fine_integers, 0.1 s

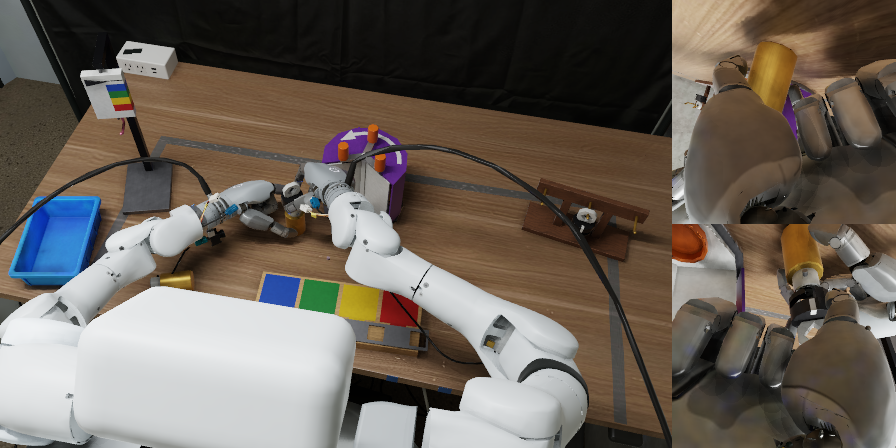R 583 112 101, 9 56 -82, -99 14 -2, 41, tips -23 -131 245, -21 -185 246, -3 -139 141, 17 -141 135, 35 -148 125. L 582 118 23, 0 -67 -74, 100 0 0, 55, tips -66 133 225, -65 199 226, -30 149 127, -9 151 124, 10 157 116. Camera -168 -104 1093, 58 10 -81, 17 -98 0
58253,11167,10077,-17320,19776,5166,4073,-2332,-13128,24518,-2062,-18490,24579,-325,-13919,14143,1692,-14094,13487,3491,-14760,12467,58249,11823,2274,17968,17925,-6904,5476,-6593,13307,22499,-6465,19925,22617,-3004,14941,12727,-908,15135,12417,1040,15711,11604

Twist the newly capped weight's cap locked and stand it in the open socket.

58034,11118,10101,-17664,19506,5287,0,-2333,-13120,24520,-2063,-18493,24579,-325,-13919,14143,1691,-14094,13487,3490,-14761,12467,58222,11803,2229,17961,17966,-6887,5829,-6593,13311,22499,-6461,19917,22617,-3004,14942,12727,-909,15138,12413,1039,15712,11604
